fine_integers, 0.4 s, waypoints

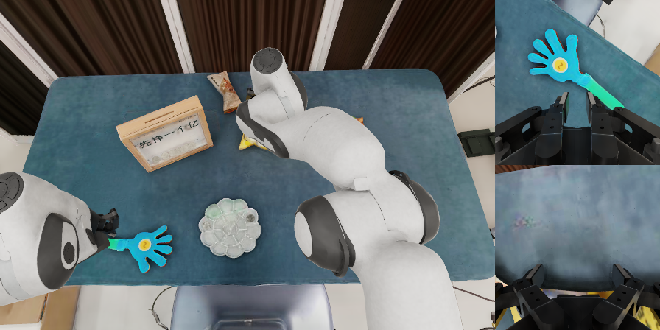R 809 -82 15, 29 -6 -96, -18 -98 1, 85. L 350 329 167, 1 0 -100, -52 85 0, 22. Camera 210 -23 892, 39 2 -92, -1 -100 -2
80863,-8164,1504,30583,-2673,4595,8468,35035,32910,16681,-8435,30135,18,2215

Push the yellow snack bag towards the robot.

74240,-8257,1564,31378,-275,5,8500,35030,32909,16675,-8437,30138,32,2199
